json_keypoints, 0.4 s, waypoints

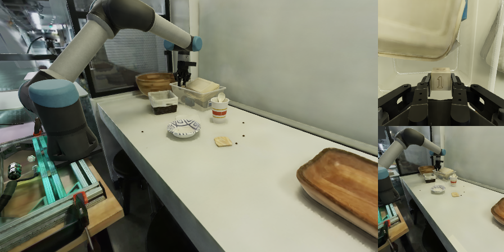R 723 280 100, -13 0 -99, -99 5 13, 28. Camera -59 -671 395, 59 67 -44, 74 -67 -2
{"arm": {"points": [739.4, 279.7, 218.9, 746.9, 279.0, 96.8, 699.6, 281.5, 103.2]}}

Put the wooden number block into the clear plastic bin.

{"arm": {"points": [730.0, 277.9, 158.2, 743.8, 277.4, 35.1, 682.9, 280.2, 43.6]}}
